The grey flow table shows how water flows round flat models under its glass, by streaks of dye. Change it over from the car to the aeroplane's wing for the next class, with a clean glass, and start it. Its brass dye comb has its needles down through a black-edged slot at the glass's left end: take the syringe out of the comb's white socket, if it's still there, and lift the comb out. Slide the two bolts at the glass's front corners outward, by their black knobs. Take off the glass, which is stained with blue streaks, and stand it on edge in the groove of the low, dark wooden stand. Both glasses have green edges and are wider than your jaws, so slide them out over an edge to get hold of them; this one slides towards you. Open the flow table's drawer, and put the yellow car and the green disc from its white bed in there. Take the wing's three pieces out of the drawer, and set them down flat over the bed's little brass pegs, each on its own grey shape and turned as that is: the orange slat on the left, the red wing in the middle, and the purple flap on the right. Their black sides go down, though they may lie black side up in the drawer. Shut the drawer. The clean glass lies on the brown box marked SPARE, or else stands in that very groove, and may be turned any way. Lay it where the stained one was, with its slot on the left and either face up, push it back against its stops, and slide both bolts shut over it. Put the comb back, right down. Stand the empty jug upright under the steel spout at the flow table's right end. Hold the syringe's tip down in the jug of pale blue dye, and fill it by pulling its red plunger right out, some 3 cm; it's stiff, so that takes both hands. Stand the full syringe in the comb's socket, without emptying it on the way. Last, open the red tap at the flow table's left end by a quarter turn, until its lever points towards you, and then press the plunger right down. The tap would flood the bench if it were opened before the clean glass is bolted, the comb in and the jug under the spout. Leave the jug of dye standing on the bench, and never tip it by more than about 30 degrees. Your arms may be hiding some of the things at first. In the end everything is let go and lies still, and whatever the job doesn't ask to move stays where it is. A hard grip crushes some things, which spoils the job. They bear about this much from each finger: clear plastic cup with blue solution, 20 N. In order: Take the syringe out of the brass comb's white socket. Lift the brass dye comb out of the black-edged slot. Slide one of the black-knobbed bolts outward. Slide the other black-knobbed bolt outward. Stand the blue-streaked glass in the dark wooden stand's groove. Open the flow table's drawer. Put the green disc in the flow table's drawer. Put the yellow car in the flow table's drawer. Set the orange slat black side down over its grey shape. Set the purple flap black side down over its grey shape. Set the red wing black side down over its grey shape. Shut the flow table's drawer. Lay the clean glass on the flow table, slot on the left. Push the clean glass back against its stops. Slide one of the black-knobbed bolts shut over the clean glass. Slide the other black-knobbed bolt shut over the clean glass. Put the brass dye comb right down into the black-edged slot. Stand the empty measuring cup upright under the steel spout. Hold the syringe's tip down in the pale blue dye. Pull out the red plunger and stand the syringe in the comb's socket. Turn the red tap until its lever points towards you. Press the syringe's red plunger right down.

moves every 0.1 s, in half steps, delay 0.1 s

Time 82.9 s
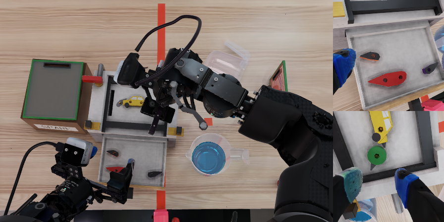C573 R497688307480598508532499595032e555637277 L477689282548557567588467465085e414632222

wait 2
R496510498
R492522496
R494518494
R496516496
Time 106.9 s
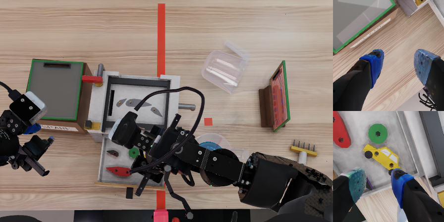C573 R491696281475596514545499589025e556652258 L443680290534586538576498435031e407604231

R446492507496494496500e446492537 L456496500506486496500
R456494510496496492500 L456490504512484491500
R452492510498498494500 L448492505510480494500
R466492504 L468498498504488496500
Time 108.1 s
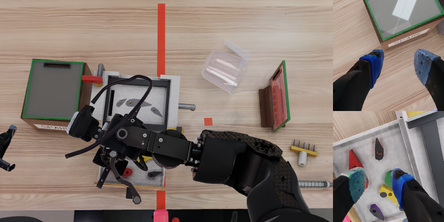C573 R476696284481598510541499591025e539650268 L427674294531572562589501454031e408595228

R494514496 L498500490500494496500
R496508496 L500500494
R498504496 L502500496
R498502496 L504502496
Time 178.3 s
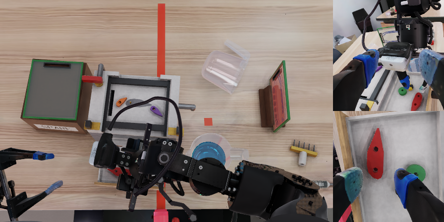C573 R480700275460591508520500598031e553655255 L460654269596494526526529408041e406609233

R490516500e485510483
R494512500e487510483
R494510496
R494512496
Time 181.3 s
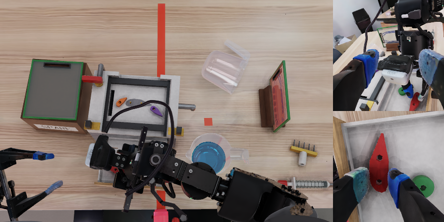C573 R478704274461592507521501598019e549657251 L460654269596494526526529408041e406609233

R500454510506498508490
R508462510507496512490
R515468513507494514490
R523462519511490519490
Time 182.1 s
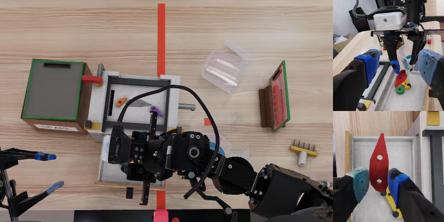C573 R481685279437577511509493599019e563652251 L461656269597495523523527407038e407611234

R533462520513490519490 L549528554504514502495
R525466517513492517490 L547524552506514500500
R527462517513492519490 L549522552506514500500e523574523
R527460515513490521490e546456502 L549524554504514502500e530574531
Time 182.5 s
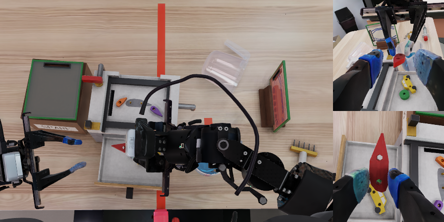C573 R485677282425565512503485599019e572647249 L469662278599498513513527405033e409622238

R527470515511492517490e540456506 L542520544504510498500
R527470517513490515490 L534518530502508500500
R525468517513490515490 L525508527502506500500
R523472519511492514490 L521506519502506500500
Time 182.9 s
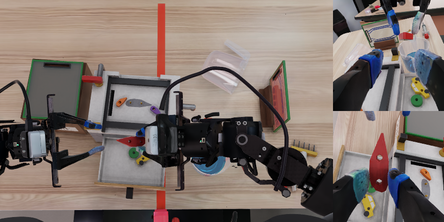C573 R488669284415551510498478598019e578640249 L476666285600499506506528404033e413632242

R517484513506496508490 L513504511
R513486511504498506490e517472511 L514502507
R510484508506496508490e517468513 L516502505e503498516
R512486509506496506490 L518500505e503496518
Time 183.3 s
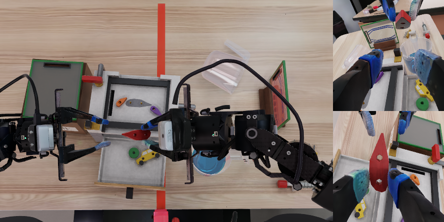C573 R491665285411544509496474596019e581637249 L479668287600499504504529404033e415634245

R510494508 L516496505
R506500504 L516494505
L520496501
Re507484512 L520496501
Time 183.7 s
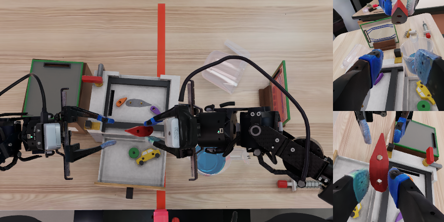C573 R492664287410542509496472596019e583634250 L481668288600500504504528404033e415634247

Re507480514 L516496499
R504498504 L510496500
R502498504 L506498500
L504498502
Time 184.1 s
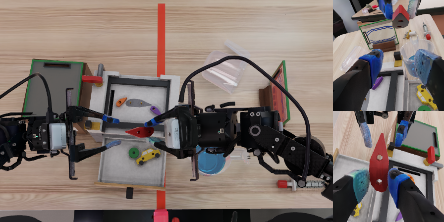C573 R492664286410543508495471596019e583632252 L483668288600500504504529404033e415635247

L504498502
hold
hold
hold
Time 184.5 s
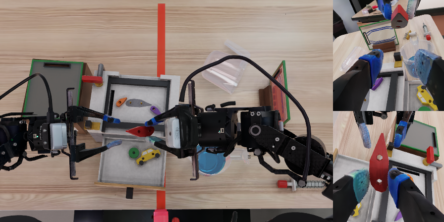C573 R492664287410543509496471596019e583632252 L483668288600499504504529404033e415635247

hold
hold
L508498500498504504500
L518496501496508508500
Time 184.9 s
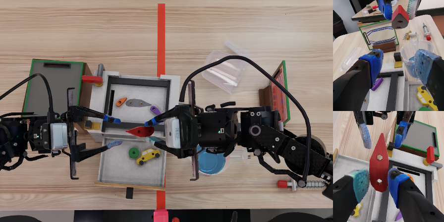C573 R492664286410543509496471596019e583632252 L484668288600500504504528404033e415635247

L520494501498508506500
L518494501
L518498499498502502500
L518498497
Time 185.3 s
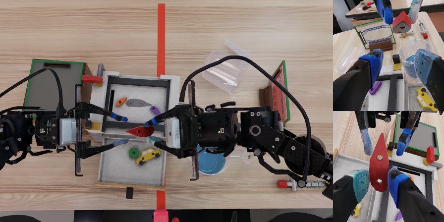C573 R492664286410543509496471596019e583632252 L487668288600504501499527404033e416635248

L514498499
L512498499
L514500499
L516498497
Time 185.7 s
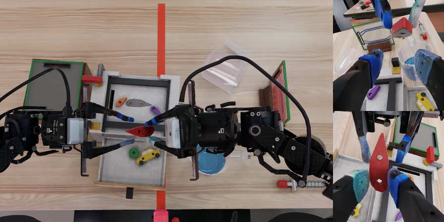C573 R492664286410543509496471596019e583632252 L490668288600505500499527404033e416636249

L516498497
L510500498
L504500500500500498492
L500500500500500500492e498494508
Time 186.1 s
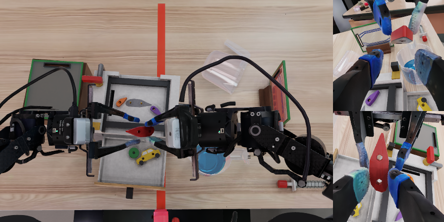C573 R492664286410543509496471596019e583632252 L492667288600504500499527404031e417636249

L500500498500500500484e498494506
L498500500500502500484
L498500502500500500487
L500500500500500500490
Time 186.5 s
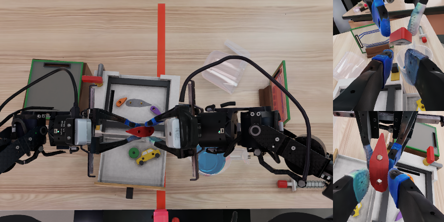C573 R492664286410543509496471596019e583632252 L493667288600504499498526404013e417636250

L498500500500500500493
hold
hold
hold
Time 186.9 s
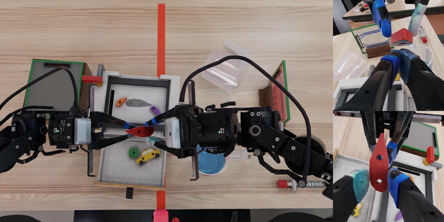C573 R492664286410543509496471596019e583632252 L493667288600504499498527404000e417636250

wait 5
R498500496506494504490 L480500501
R496500492514490507490 L460500500
R495502484521484511490 L454502498
R493504478523480513490 L462504494496498502500
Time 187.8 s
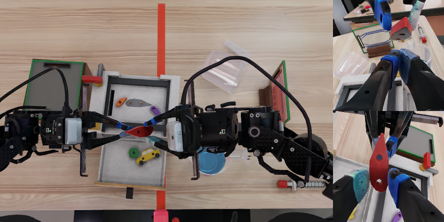C573 R492663286408538507492464593019e583632252 L488667288600502499499527404000e416634249

R493506478525478513490 L465502478490496496500
R491504480525478513490 L462504462486494493500
R491502482523480513490 L461504442480492491530
R491502482521482511490 L463500430476492491530
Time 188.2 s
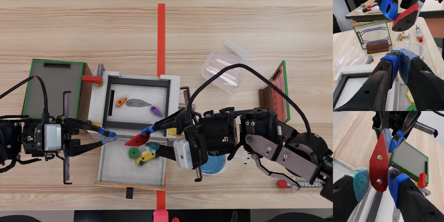C573 R491664282404529499483447583019e583633252 L481666284600499503503521402004e413631246

R493504486516486509490 L467500432476492491521
R491502484519484511490 L473500431474492491540
R491502482523480513490 L478498425471492487539
R491502486514486507490 L487498443478494491525
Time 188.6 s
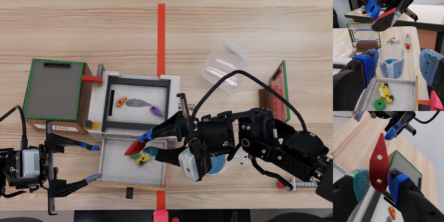C573 R490664279403522492479434572019e581634253 L475665272599492509510506401051e410626239

R491500488516486509490 L492500460482496497510e497492474
R491498484525480513490 L497496470488496495500e497494476
R491502480527478515490 L505498474490498496500
R489500481527478515490e480524503 L515500481492500498500
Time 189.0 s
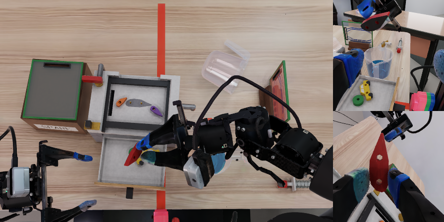C573 R489664276403517483476423559019e580636254 L473665265598489514513495401070e409624235

R489500481527476515490e478526503 L526496495
R487498483525478517490 L532496500
R490500490514488509490 L524496501
R492500490516488509490 L512496499
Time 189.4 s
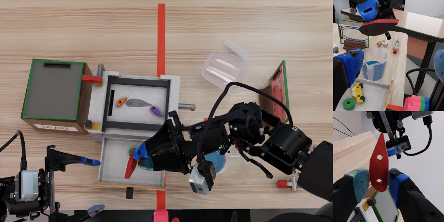C573 R488664273405512471476412541019e576640256 L477665264598490514513493401070e409624234

R491500484525482513490 L504498500
R489500483527478513490 L504498500
R489498483523480513490 L504500500
R491498488516486509490e482514503
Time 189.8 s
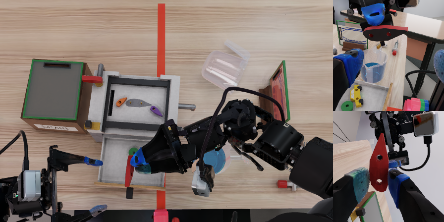C573 R487664270408510461480405524019e574641257 L478664264598490514513493401070e409624234

R493500488516486509490e482516501
R491498488519484513490
R492500490514488509490
R492498492510492508490
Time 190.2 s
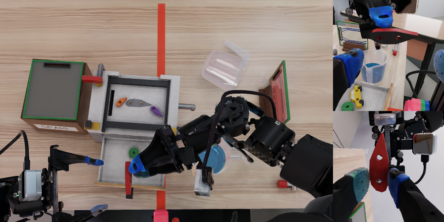C573 R486665268412509453484402512019e571643258 L478664264598489514513493401070e409624234

R494498492512490507490
R494498496508494504490
R494498500
hold
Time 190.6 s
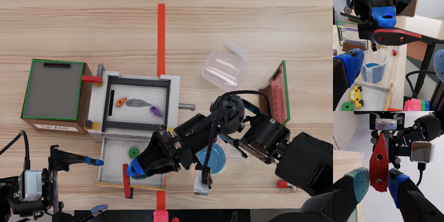C573 R485665266414509449487401504019e569644259 L478664264598489514513493401070e409624234

hold
L512498501
L522498505
L518496505
L516496505
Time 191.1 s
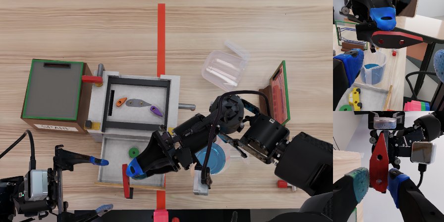C573 R485665266414509449487401504019e569644259 L481664264599490514513493401070e409625234

L516496505
L516494505
L510496504
L510496504
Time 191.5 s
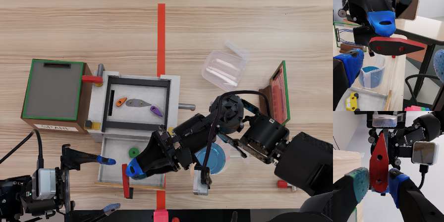C573 R485665266414509449487401504019e569644259 L483664264599490514513492401070e410626235

L512498505
L514496505
L510496506
L504496504502500498492
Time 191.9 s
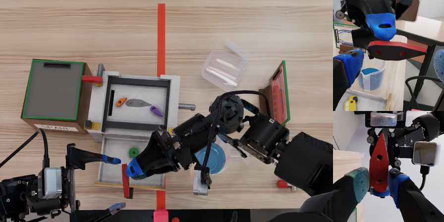C573 R485665266414509449487401504019e569644259 L486664264599490514513492401070e410627235

L500498504502500500492
L500498504500500500484
L498498504500498500484
L498500500502500500484
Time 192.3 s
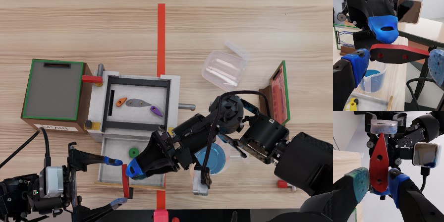C573 R485664266414509449487401504019e569644259 L486664265598489514514492401058e410628235

L500500500500500500484
L500500500500500500492
L500500500500500500492
L500500500500500500492
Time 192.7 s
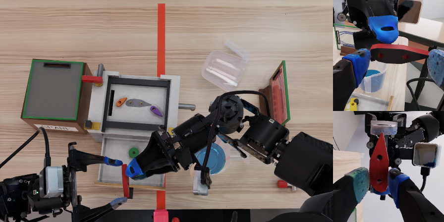C573 R485664266414509449487401504019e569644259 L486664265598489514514492401057e410628235

hold
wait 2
R500500500500500500514
R500500500500500500510
R502500500500500500507
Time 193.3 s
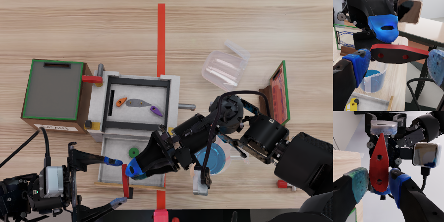C573 R485664266414509449487401504025e569644259 L486664265598489514514493401057e410628235

hold
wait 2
R516498509
R533496518
R535498524498502500500 L484494505506498500490
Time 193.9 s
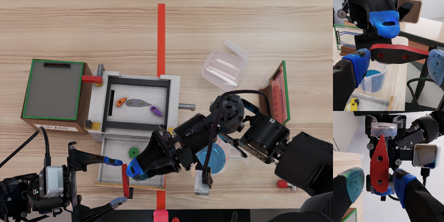C573 R486664266415509448487401504029e570644259 L486664265598489514514493401057e410627235

R529498523498502498500 L469490512512496501490
R515498513494502496500 L453486516516494501490
R504496506490504496500 L445484521518492503490
R498496502480504495500 L453488518516494503490
